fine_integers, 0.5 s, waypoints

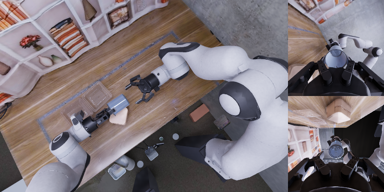R 512 -25 194, 1 100 1, -100 1 1, 85. L 511 89 199, 0 -100 0, -45 0 89, 67. Camera 293 56 1042, 21 -15 -97, -59 -81 0
51248,-2463,19397,-11964,12120,12106,8497,51086,8888,19880,15356,-3708,3680,6674

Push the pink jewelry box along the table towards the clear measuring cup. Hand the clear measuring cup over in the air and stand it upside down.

51006,-2463,19649,-12015,12181,12078,8500,51291,8990,19985,15350,-3731,3692,2665
